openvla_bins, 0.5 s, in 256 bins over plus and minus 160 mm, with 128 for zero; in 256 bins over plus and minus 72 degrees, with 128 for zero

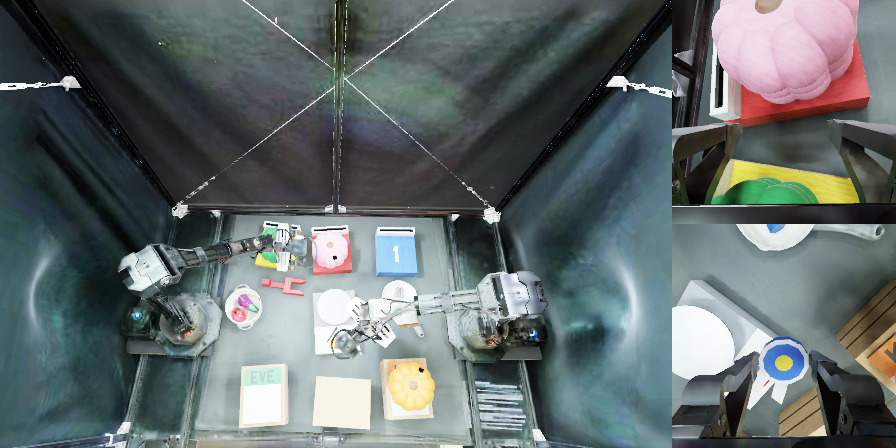R 97 304 1079, -1 45 89, 68 66 -33, 45. L -112 85 1253, 64 10 76, -1 99 -12, 65. Camera 1244, 1 -44 -90

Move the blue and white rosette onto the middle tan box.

85 208 85 128 120 113 132 128 128 128 128 128 128 255
